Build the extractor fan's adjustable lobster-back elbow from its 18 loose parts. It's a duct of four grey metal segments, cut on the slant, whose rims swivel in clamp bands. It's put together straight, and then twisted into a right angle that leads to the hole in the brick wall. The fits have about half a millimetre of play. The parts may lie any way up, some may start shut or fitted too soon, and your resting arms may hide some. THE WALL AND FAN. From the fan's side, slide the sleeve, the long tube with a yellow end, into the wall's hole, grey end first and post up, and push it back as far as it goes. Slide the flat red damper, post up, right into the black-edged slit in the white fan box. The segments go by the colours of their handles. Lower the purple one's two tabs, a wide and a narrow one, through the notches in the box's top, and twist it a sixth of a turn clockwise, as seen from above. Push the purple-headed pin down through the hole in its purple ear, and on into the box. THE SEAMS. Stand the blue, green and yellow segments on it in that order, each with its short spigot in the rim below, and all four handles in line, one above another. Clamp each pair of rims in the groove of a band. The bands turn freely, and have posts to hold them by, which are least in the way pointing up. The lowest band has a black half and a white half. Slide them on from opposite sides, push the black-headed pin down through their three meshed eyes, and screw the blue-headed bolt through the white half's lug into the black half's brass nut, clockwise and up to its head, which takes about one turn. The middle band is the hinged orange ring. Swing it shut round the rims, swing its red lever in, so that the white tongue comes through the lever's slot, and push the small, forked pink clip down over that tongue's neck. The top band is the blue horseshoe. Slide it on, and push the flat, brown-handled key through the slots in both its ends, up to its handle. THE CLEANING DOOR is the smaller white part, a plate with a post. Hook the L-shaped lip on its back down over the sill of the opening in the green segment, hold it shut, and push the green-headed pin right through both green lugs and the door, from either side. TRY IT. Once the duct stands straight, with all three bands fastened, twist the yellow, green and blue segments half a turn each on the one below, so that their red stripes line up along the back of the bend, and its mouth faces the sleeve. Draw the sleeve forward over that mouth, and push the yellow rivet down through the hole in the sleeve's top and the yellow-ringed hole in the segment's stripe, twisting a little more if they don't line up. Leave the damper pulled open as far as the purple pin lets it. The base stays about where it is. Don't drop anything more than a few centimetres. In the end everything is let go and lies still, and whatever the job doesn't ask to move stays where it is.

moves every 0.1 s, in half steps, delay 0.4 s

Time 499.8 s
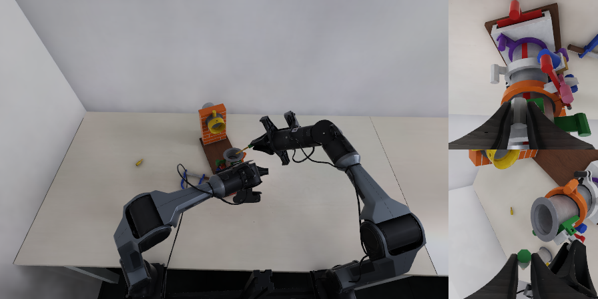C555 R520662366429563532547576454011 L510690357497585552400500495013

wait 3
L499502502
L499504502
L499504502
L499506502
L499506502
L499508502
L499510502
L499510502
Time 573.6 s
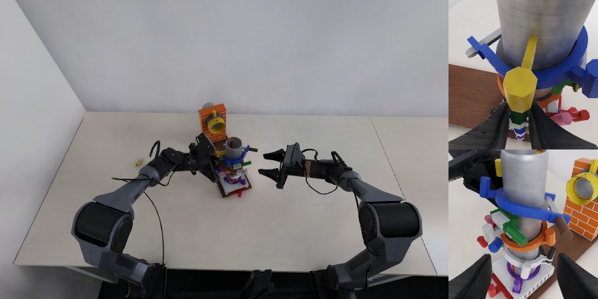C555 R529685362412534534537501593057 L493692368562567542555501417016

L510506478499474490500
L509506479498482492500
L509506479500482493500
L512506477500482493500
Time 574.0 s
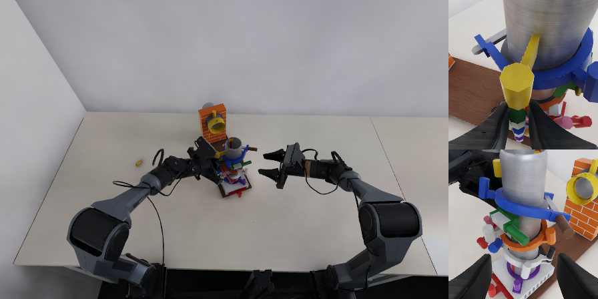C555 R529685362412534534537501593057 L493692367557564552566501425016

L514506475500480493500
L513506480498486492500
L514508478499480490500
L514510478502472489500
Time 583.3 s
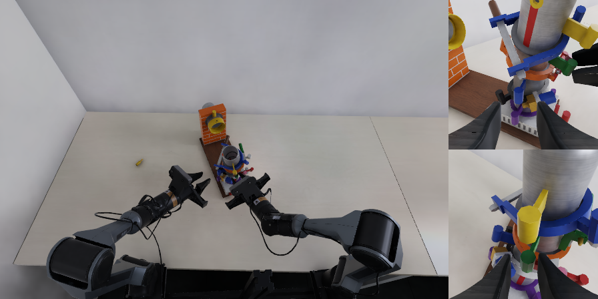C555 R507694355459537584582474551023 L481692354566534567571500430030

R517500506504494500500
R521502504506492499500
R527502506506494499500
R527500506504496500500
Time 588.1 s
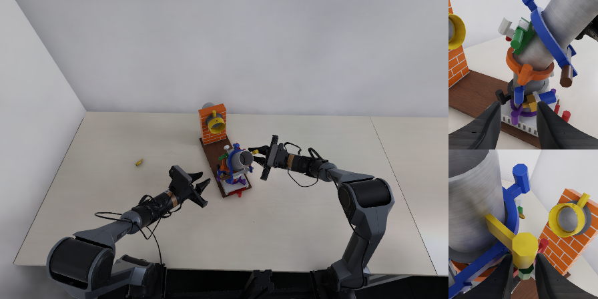C555 R519690377410521539531467589019 L481692354566534567571500430030

R508504505
R507504504
R505502503
hold
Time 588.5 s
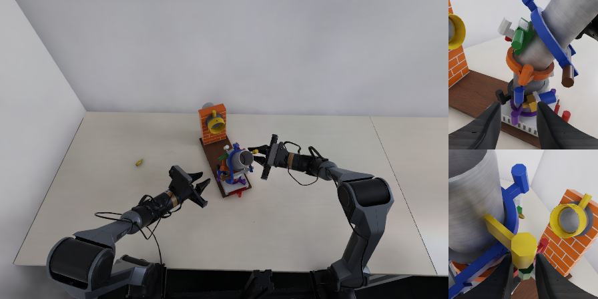C555 R519690377410521538531468589019 L481692354566534567571500430030

hold
hold
hold
R528494487
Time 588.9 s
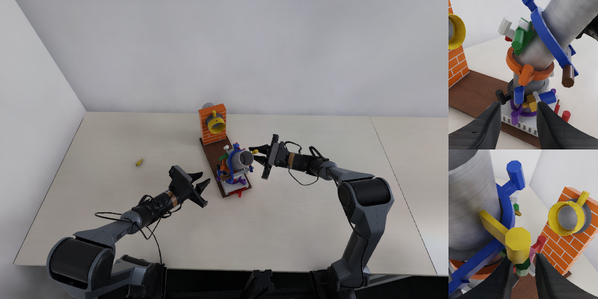C555 R519690377410521539532469589019 L481692354566534567571500430030

R554488475502502497500
R551488473
R540478468513504492500
R527472462524504485500
R516472460534506477506
R510478463539508473506
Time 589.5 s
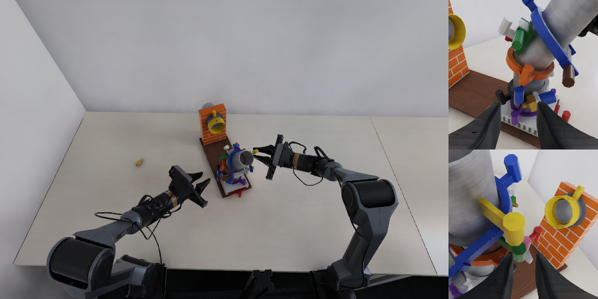C555 R526690376412523542533468589019 L481692354566534567571500430030

R505482467538510470507
R501482469538510470500
R500482471537508469506
R499484473535506468500
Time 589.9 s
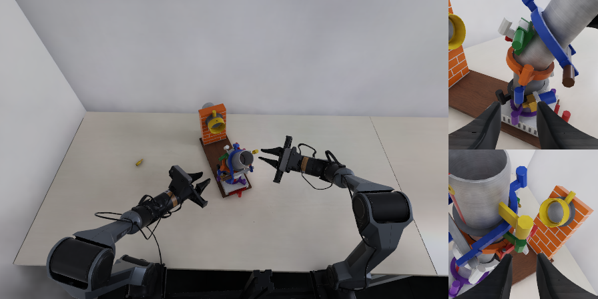C555 R530686371416526548531451582024 L481692354566534567571500430030

R497482472535506468506
R494482472535504468500
R493482474536504466505
R493482474535502465500
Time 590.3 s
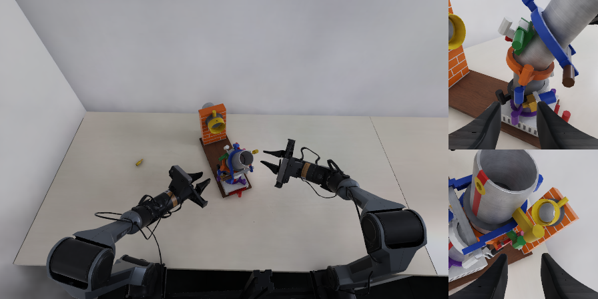C555 R531682366424530558522428566032 L481692354566534567571500430030

R491482477533502464506
R490482479530500465505
R488482482531500463506
R486482484529498462500
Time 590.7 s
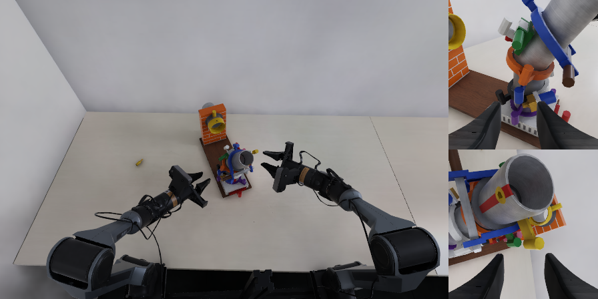C555 R530679363430531564509414551037 L481692354566534567571500430030

R485480486528498461506
R485478490526498460505
R493482493522502459506
R500488496518504457500
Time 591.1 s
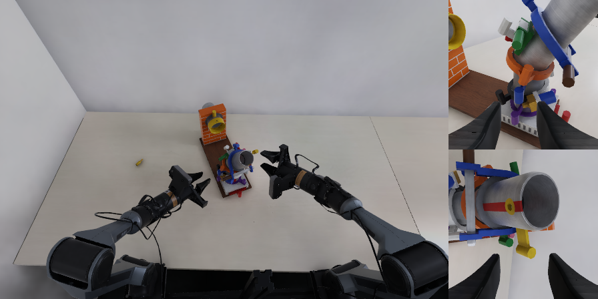C555 R528677361437534569489407535044 L481692354566534567571500430030

R517500496509508456505
R527508496505512456500
R520504494503508454506
R513496492504504453500
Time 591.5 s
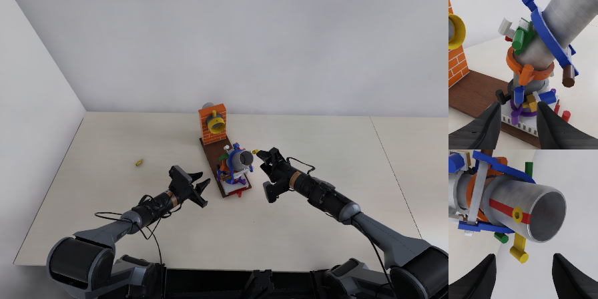C555 R527676360447541574463410524052 L481692354566534567571500430030

R495484490507494449506
R483480489504490453505
R472480489502486453507
R464484489497486453505
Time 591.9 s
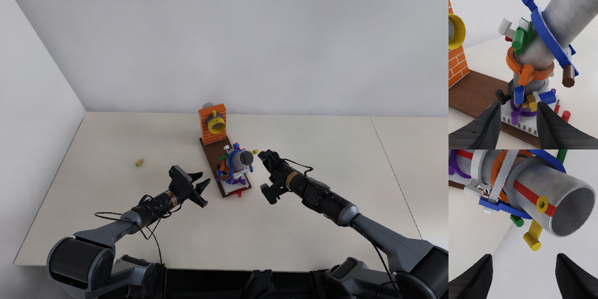C555 R530677360461551577444421524058 L481692354566534567571500430030

R460486488495484456507
R459490486495482463505
R462492485495482471500
R472498489495486478500
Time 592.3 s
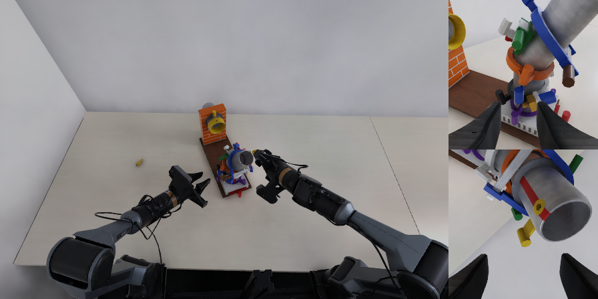C555 R526672359472559576422440518067 L481692354566534567571500430030

R477500488495488482505
R478500486495490485505
R478500486495490485500
R478500486496490488500
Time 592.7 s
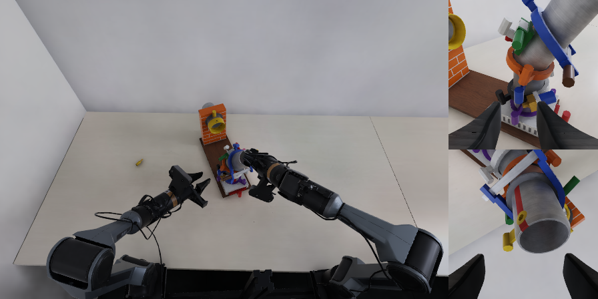C555 R521669358475564573413452513070 L481692354566534567571500430030

R478500486496490488500
R478502486496488488500
R483502486497490491500
R488502490497494493500
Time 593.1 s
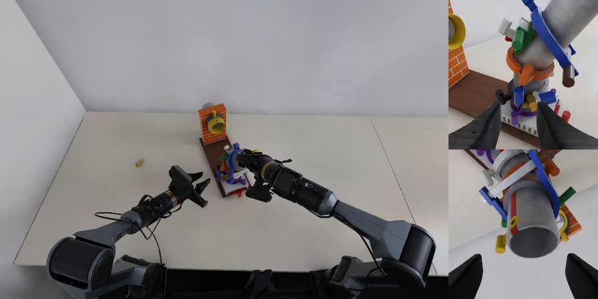C555 R518669356477567571409459510074 L481692354566534567571500430030

R491504492498496496500
R493504493
R493504496
R493504496
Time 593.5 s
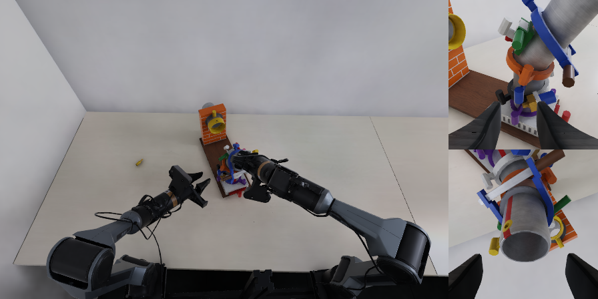C555 R517668355478569569407463508074 L481692354566534567571500430030

R493502496
R495502497
hold
hold
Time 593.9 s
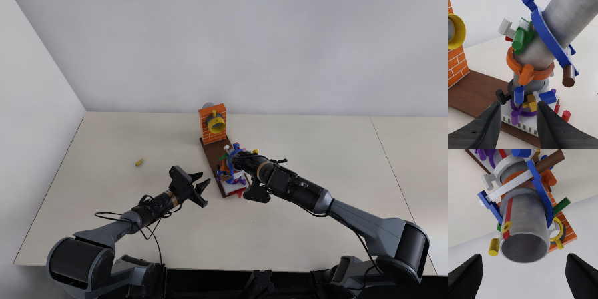C555 R516669355478569569407464507074 L481692354566534567571500430030

hold
R499512513
R498522525500498500500
R495522526
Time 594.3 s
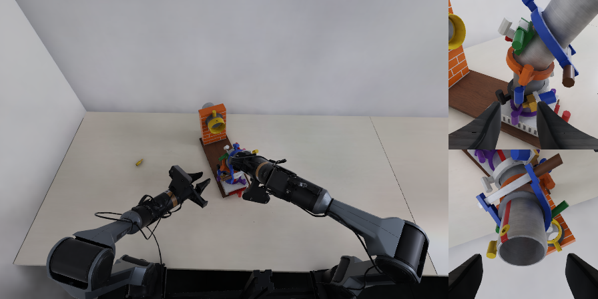C555 R516669355478570568407464506074 L481692354566534567571500430030

R495522526499496502496
R498522522
R499522521
R500516514
R500516512
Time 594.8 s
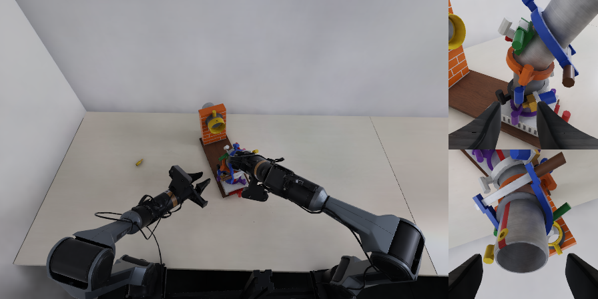C555 R515672358477570568407464505073 L481692354566534567571500430030

R499516513
R500518514
R501518517
R501514513
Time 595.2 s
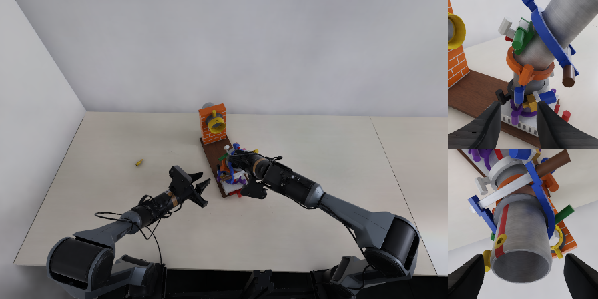C555 R514674360476570567407464505071 L481692354566534567571500430030

R502510508
R503506507
R504504505502502501481
R504504505502502501481
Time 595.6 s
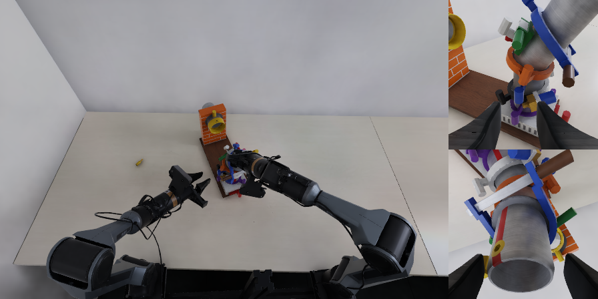C555 R513676362476571567407464505071 L481692354566534567571500430030

R504504505502502501490
R502502504
R502502504
hold
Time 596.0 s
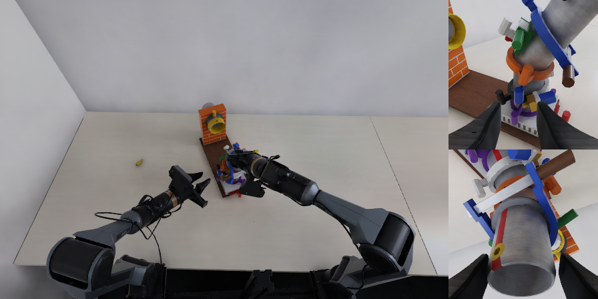C555 R513676362476571567407464505056 L481692354566534567571500430030

R502502501500500500506
hold
hold
hold
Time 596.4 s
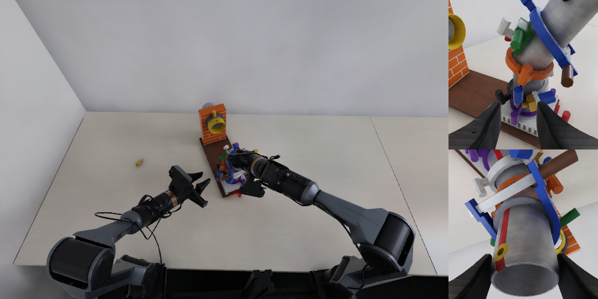C555 R514676362476570567407463505056 L481692354566534567571500430030

R502500501495510508500
R502500501486522517500
R503502502479532525500
R503500502476538530500
R503502499475540531500
R503502499475540531500
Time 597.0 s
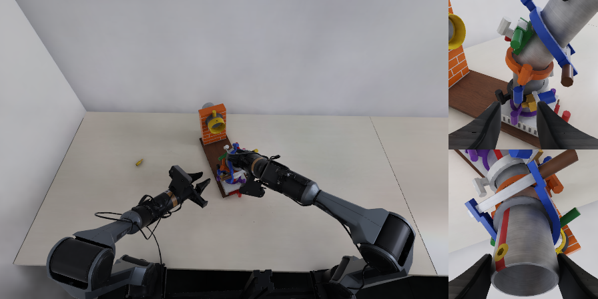C555 R514676362477570567408461508056 L481692354566534567571500430030

R503502499476540530500
R503502499476540530500
R503502499475540531500
R503502499475538531500
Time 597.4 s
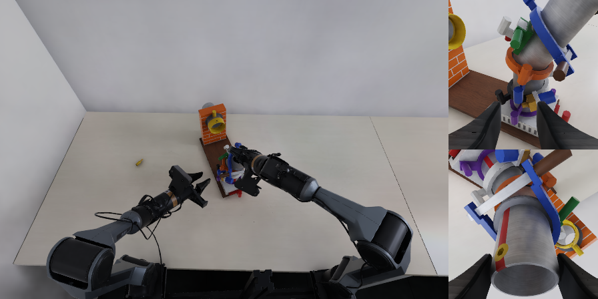C555 R515677363479574563419450531056 L481692354566534567571500430030

R501502498475538531500
R502502497476538530500
R500502496476538530500
R500502496476538530500
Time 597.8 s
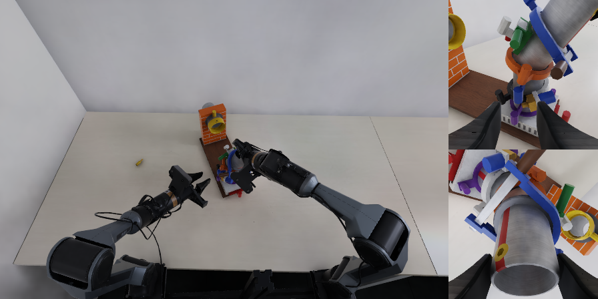C555 R515677363479579558439443555056 L481692354566534567571500430030

R500502496477538532500
R500502496477538532500
R499502494477538532500
R498502496477540532500
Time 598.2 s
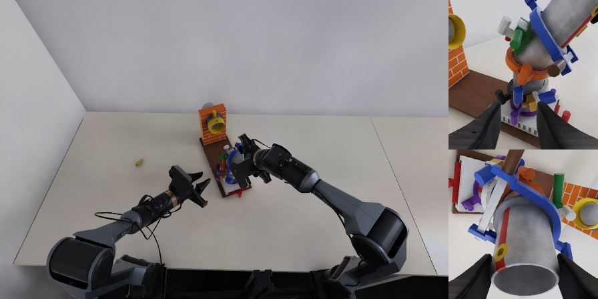C555 R516678362479581554457442570056 L481692354566534567571500430030

R498502496477540532500
R496500495477540532500
R496500495477538532500
R496500495477538532500
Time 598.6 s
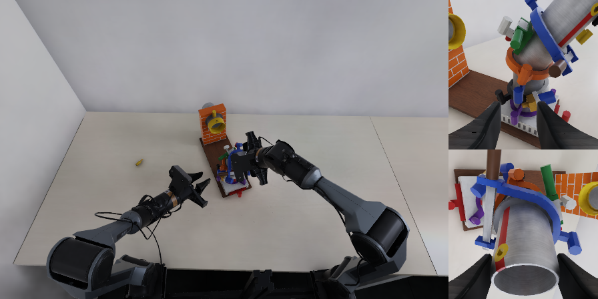C555 R517678362476583550481446582056 L481692354566534567571500430030

R496500495477538532500
R494500494478540534500
R494500494478540534500
R496500495478538534500
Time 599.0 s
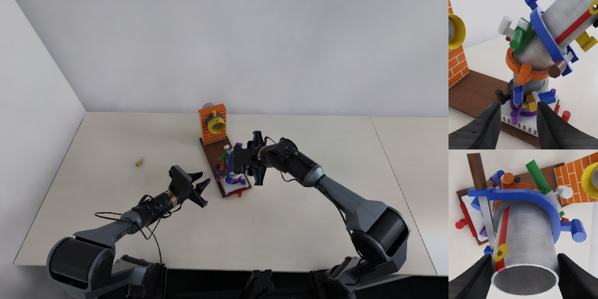C555 R517679361473585545507455589056 L481692354566534567571500430030

R496500495480538535500
R494500494480538535500
R494500494480538535500
R494500494480538535500
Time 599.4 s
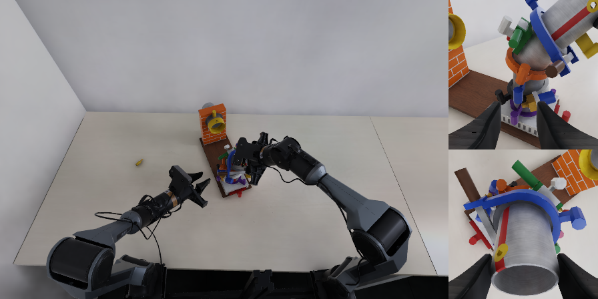C555 R517679361469585542532468589056 L481692354566534567571500430030

R494500494480538535500
R494500494480538535500
R493498496478538534500
R493498496478538534500
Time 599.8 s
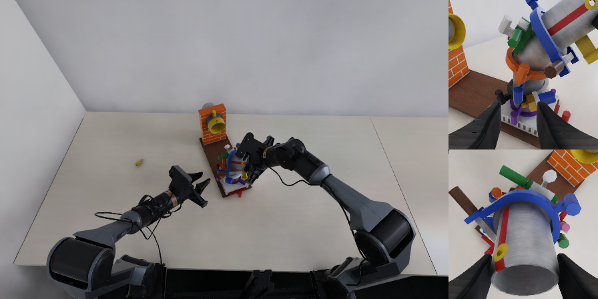C555 R517680360463584540556486582056 L481692354566534567571500430030

R493500496478538534500
R492500495480538535500
R493498496480540535500
R493498496480540535500
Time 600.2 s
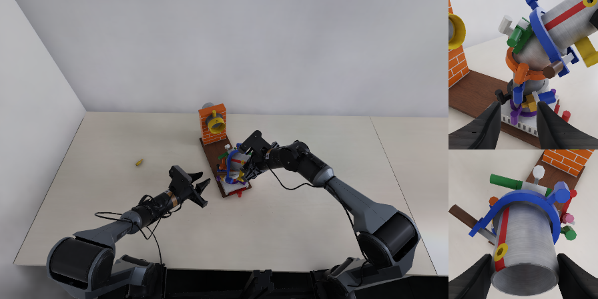C555 R516680359458582539571502571056 L481692354566534567571500430030

R493498496480538535500
R492498497481538533500
R491496496481538533500
R489496495480538535500
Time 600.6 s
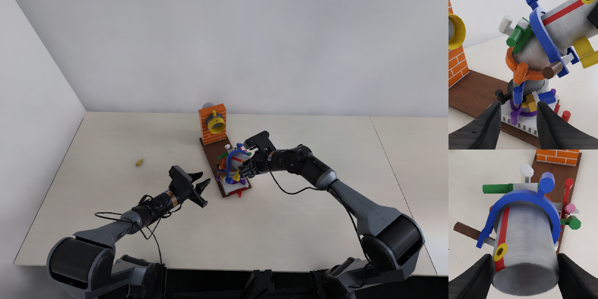C555 R516681358453578541582521553056 L481692354566534567571500430030

R489496495480536535500
R489498495481536533500
R489496495481536533500
R489496495481536533500
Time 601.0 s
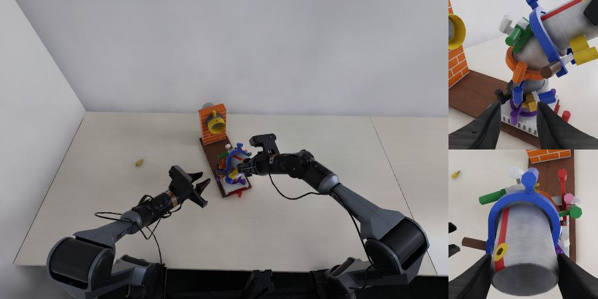C555 R515681358449575543586539533056 L481692354566534567571500430030

R492496497488524523500
R495496497491512513500
R495496497496504507500
R495498497
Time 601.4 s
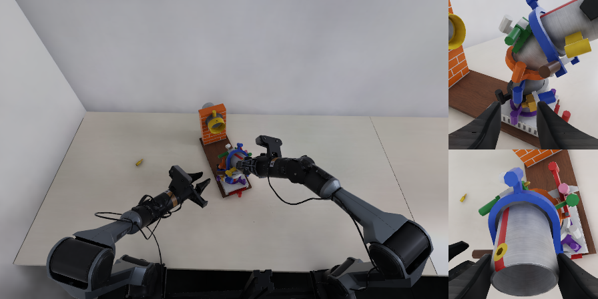C555 R514681357447570547583555511056 L481692354566534567571500430030

R497498498
R497496498
R497498498
R497498498
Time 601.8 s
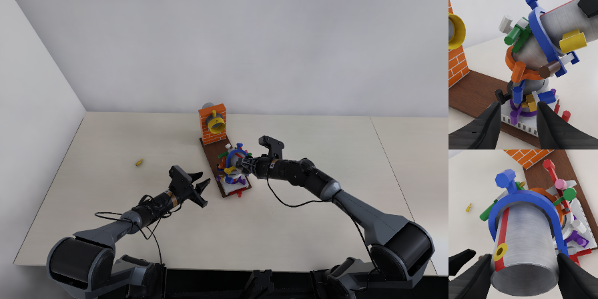C555 R514681357446569548581559506056 L481692354566534567571500430030

R497498498
hold
hold
hold
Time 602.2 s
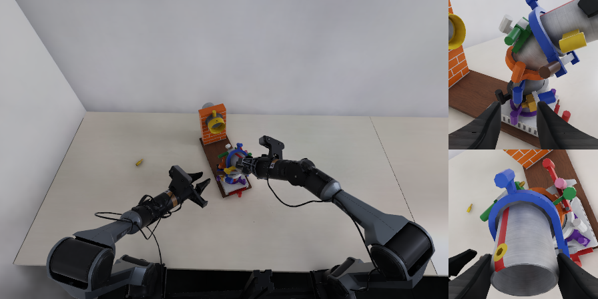C555 R513681357446569548580560504056 L481692354566534567571500430030

hold
R498498499500500500514
R498498499500500500513
R500498500502500501507
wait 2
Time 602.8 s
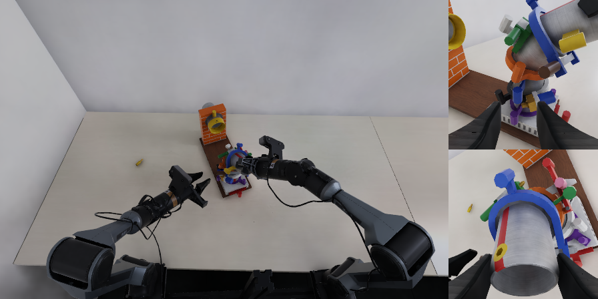C555 R513681357446569548580560503064 L481692354566534567571500430030

hold
R520482484
R537462472502500497500
R536464473
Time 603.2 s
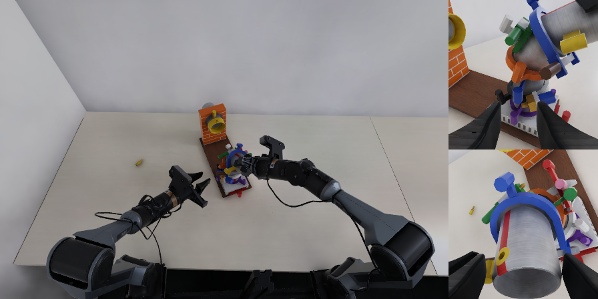C555 R513680357445568548579561503068 L481692354566534567571500430030

R552492482509502489494
R570522491519506481494
R567530496520506480500
R564530504529504481492 L506506506502502501500
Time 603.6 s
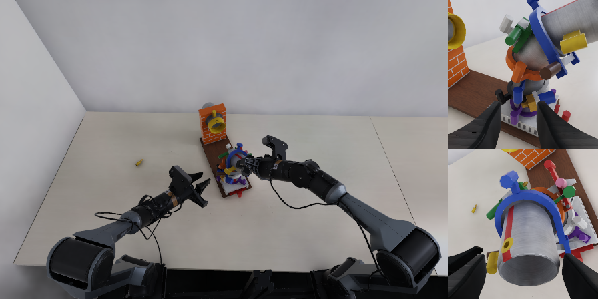C555 R516676354445568549579561505068 L481692354566534567571500430030

R562530507535504482492 L513514513503502499500
R557518511542502487490 L517518518504504498500
R548502514547500490493 L519514522507504497500
R532478516550500497492 L522512521507504497500
